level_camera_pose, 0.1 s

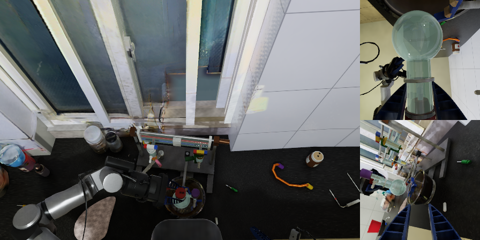R 258 1163 124, -67 19 72, 46 86 20, 26. L -13 1094 242, 86 50 -10, 12 -1 99, 34. Camera 1316, -1 89 45, 100 2 0
R564791281433519572546586520026 L497773311586550490512499599034

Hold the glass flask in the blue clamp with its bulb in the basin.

R564791281433519572546586520027 L497776310586550490512499599000
